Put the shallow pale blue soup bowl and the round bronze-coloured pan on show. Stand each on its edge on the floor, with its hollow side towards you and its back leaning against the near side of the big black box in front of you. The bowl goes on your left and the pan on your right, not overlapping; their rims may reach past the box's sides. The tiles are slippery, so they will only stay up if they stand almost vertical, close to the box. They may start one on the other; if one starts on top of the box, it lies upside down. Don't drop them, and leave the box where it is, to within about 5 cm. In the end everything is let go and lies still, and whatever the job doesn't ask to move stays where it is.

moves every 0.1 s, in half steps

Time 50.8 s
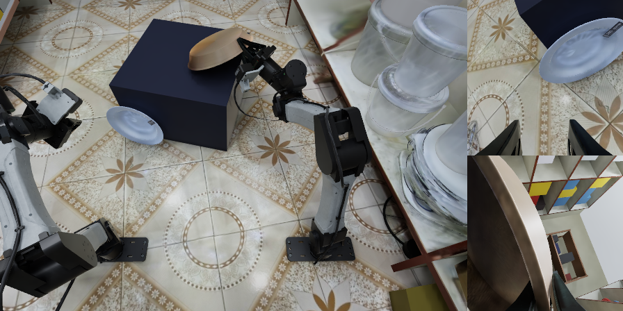C558 R504615419426461555532408478010 L396633363513564576578541452035

R504480494
R504482494
R504482494
R504482494
R504482494
R504482494
R504482494
R502484494
R502484494
R502486494504502502506
R504486494
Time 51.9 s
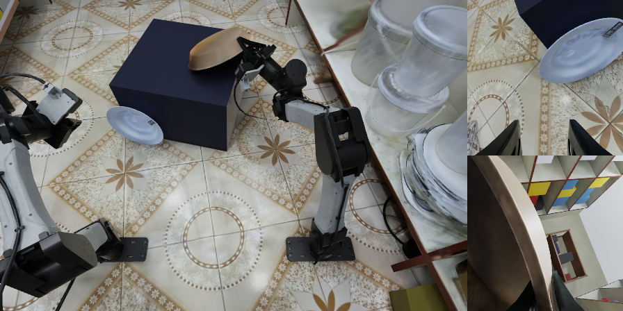C558 R504614419426461555533408478009 L396633363513564576578541452035

R504486494
R504488496
R504488494
R504488494
R504488494
R504488494
R504488494
R502490494
R502490494
R502490494
R502490494
R491462491504502502490
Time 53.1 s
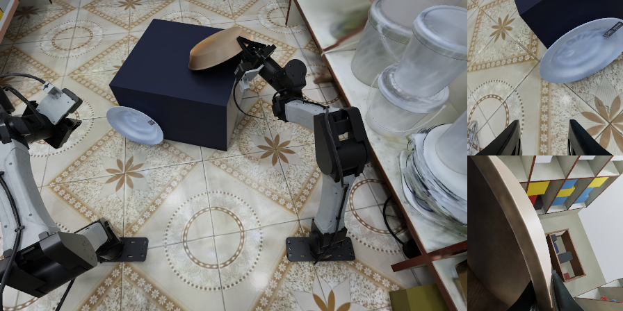C558 R504614419427460555533408478009 L396633363513564576578541452035

R479434487504502504492
R473412482506504504493
R466396472510504503493
R465390454508508501494
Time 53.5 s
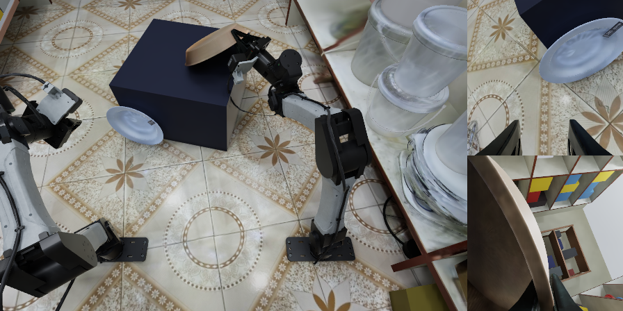C558 R499609420428464559532407482008 L396633363513564576578541452035

R467378436510512501494
R478376417508518501494
R487378407510520499494
R501380404510526499494
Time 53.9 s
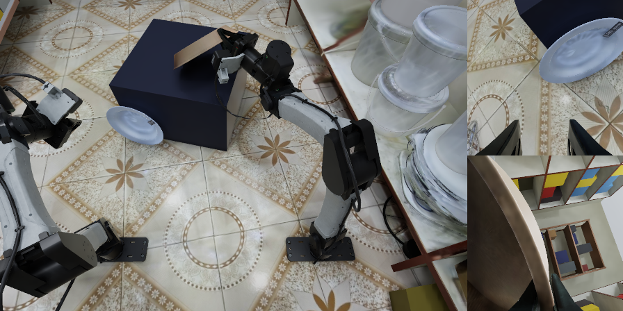C558 R490602411429475565525404490008 L396633363513564576578541452035

R512388407510530497494
R514404411506532496494
R512420417502530494494
R509426423500530494494
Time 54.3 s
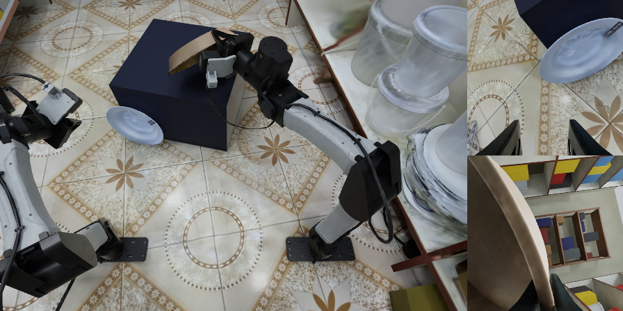C558 R488597398435487575515401495008 L396633363513564576578541452035

R509418423500530496494
R513400421504530500494
R518384417506530504494
R520386416504528504494
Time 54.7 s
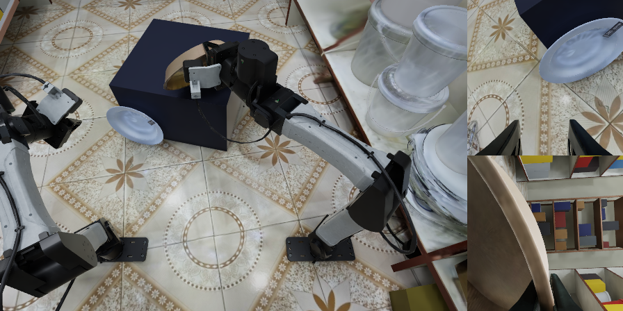C558 R483596387445502583503400504008 L396633363513564576578541452035

R521392420502530506494
R523404426500530506494
R523418432496530506494
R522438442493530509494
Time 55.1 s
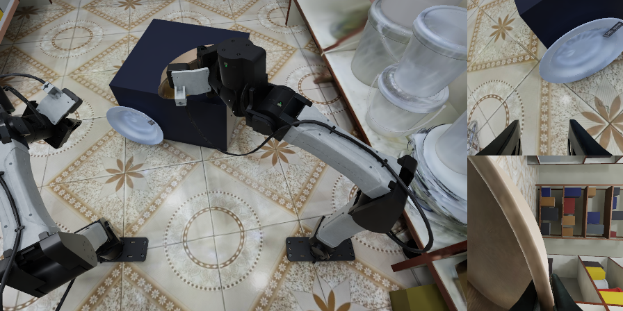C558 R482589373455511588496401510008 L396633363513564576578541452035

R515460453489528509494
R504490466485528509494
R492514474480526505494
R486538479476524506494
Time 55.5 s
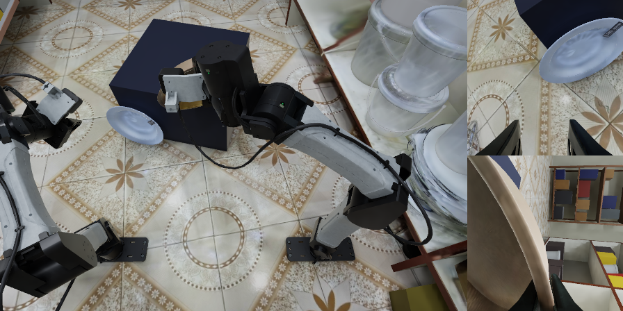C558 R483590366466522591492402520008 L396633363513564576578541452035

R487546483477522510494
R489554489477522514494
R491558493477524516494
R492558497479522515494
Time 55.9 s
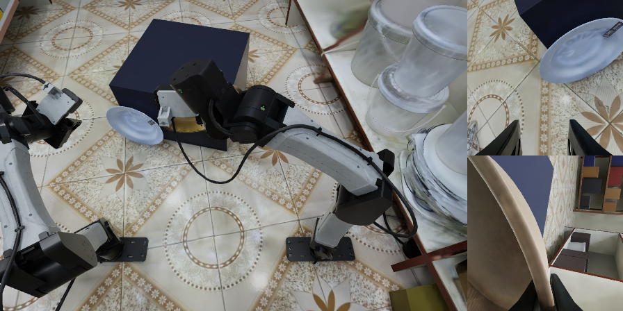C558 R481602362474537589492407536008 L396633363513564576578541452035

R490564501481524515494
R488570505481526513494
R488578505481526509494
R487584513484528507494
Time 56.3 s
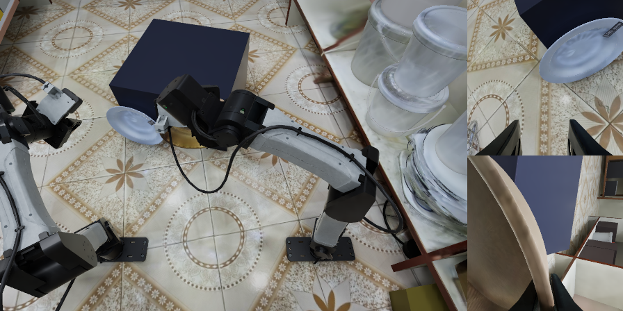C558 R480615362482548586498412548008 L396633363513564576578541452035

R487582517489532509494
R493574517490530507494
R496582522494532502494
R496582528496534502494
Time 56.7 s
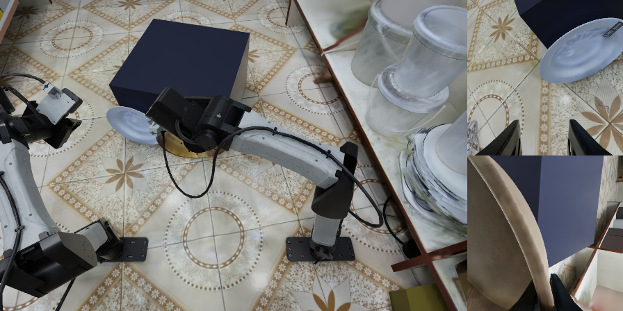C558 R477626363489554584507416554008 L396633363513564576578541452035

R502570526500530500494
R506566528502530496494
R510556529504530496494
R512550531506530494494
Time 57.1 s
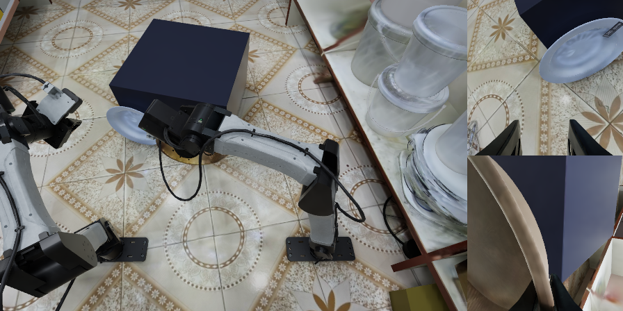C558 R476636365498557582513419557008 L396633363513564576578541452035

R512532529508524495494
R512518525508520499494
R512506525510518501494
R512506525510518499494
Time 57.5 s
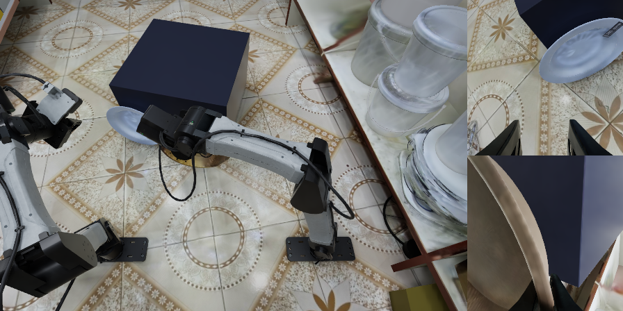C558 R476641367503558581516420557008 L396633363513564576578541452035

R512512525510518495494
R512510523510516495494
R512508523510516495494
R512504523510516495494
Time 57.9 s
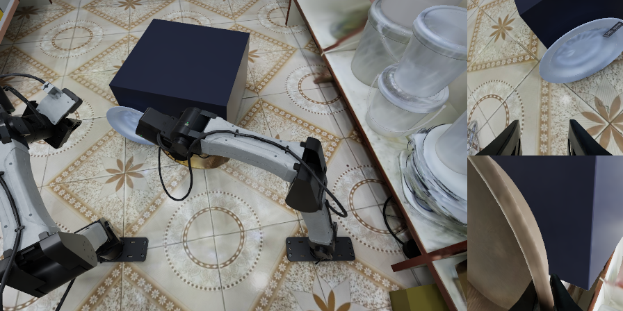C558 R476644367506559580518420557008 L396633363513564576578541452035

R512504523510516495494
R510500523512512495494
R512496521512510495494
R513492519512510495494
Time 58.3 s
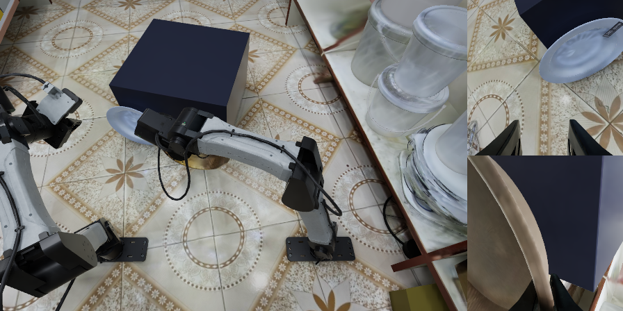C558 R475646368508560580520420557008 L396633363513564576578541452035

R513492519512510495494
R511492519512508495494
R511492519512508495494
R513492519512508493494
R513492519512508493494
R513492519512508493494
R513492519512508493494
R513492519512508493494
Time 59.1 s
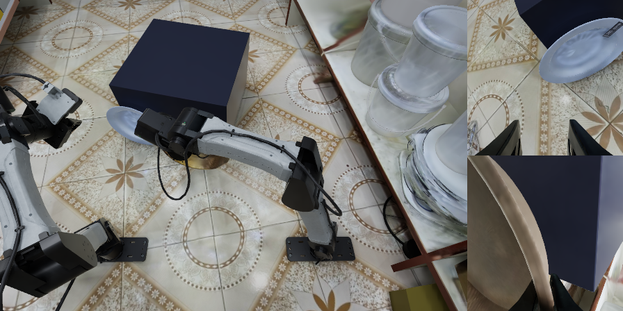C558 R475645368508559580520420557008 L396633363513564576578541452035

R513492519512508493494
R511494517510508495494
R507496512508506495494
R502496506506504498494
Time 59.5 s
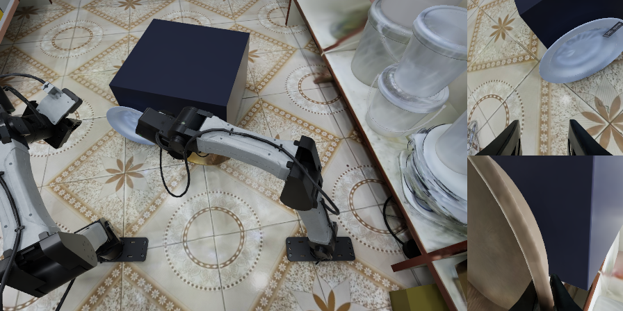C558 R477645370512556582520418554008 L396633363513564576578541452035

R500494502
R500494500
R500494500
R500496500
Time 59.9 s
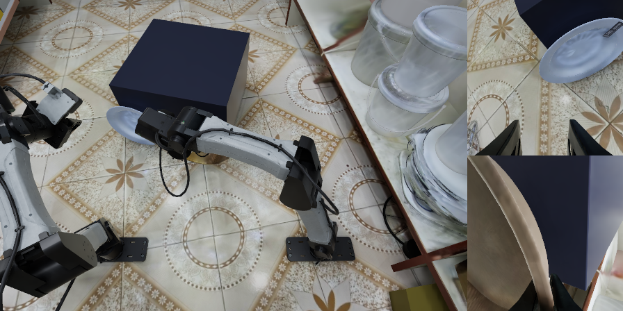C558 R477645371512556582521418553008 L396633363513564576578541452035

hold
hold
hold
hold
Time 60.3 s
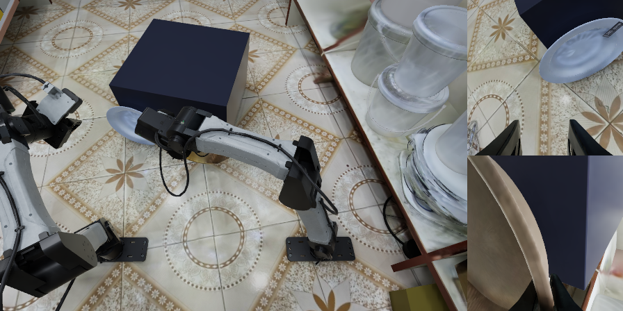C558 R477645371513555583520417552008 L396633363513564576578541452035

hold
hold
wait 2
R503514514
R506526530
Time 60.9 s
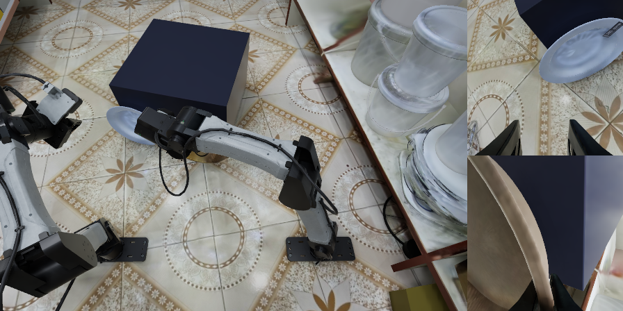C558 R476644372512554583522417551008 L396633363513564576578541452035

R508530528
R522538527497498490494
R522536525497496490494
R520530523497496492494
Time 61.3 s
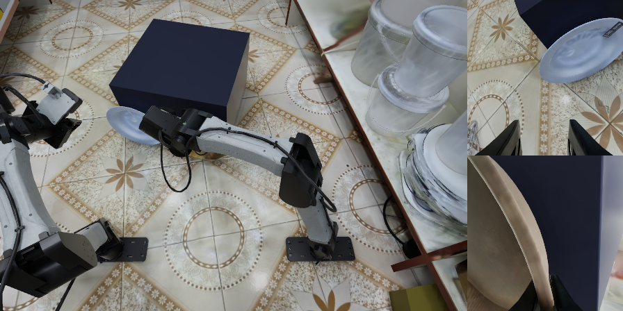C558 R476650377513553584522416549008 L396633363513564576578541452035

R521518517497496492494
R519510511
R517510507
R517510507
